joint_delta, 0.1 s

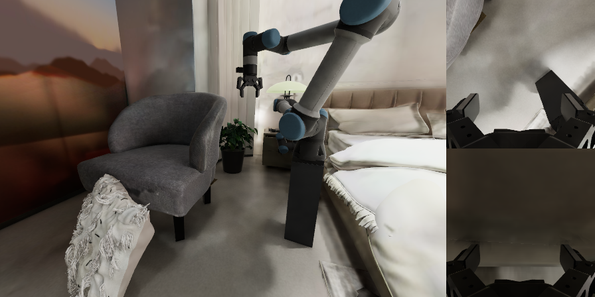R joints -244 -11 123 -240 -117 3, 228 -669 167, -17 -68 -71, -94 -11 33, 85. L joints -204 -117 116 -88 -91 17, 322 249 699, -3 -1 -100, -65 -76 2, 85. Camera -26 1219 664, 45 -86 -24, -88 -47 0

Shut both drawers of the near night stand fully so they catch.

R494492488515504496500
